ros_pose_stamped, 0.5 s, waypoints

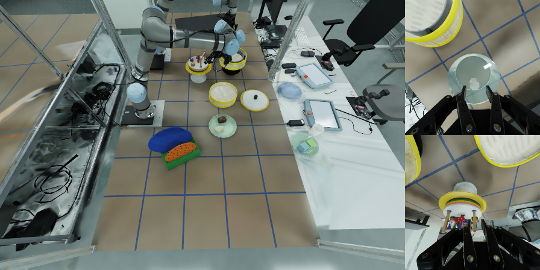R 461 -55 223, -65 26 -71, -36 -93 -1, 31. L 673 375 179, 0 0 -100, -87 49 0, 54. Camera 424 -1125 998, 0 49 -87, 100 -1 -1
right_pose: {position: {x: 0.4610, y: -0.0554, z: 0.2231}, orientation: {x: -0.910, y: 0.167, z: 0.371, w: 0.073}}
right_gripper: {position: 0.0315}
left_pose: {position: {x: 0.6731, y: 0.3746, z: 0.1795}, orientation: {x: -0.505, y: 0.863, z: 0.002, w: 0.000}}
left_gripper: {position: 0.0540}

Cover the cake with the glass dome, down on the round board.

right_pose: {position: {x: 0.5514, y: -0.2367, z: 0.1306}, orientation: {x: -0.977, y: 0.072, z: 0.173, w: 0.100}}
right_gripper: {position: 0.0308}
left_pose: {position: {x: 0.6732, y: 0.3746, z: 0.1795}, orientation: {x: -0.504, y: 0.863, z: 0.003, w: 0.000}}
left_gripper: {position: 0.0538}
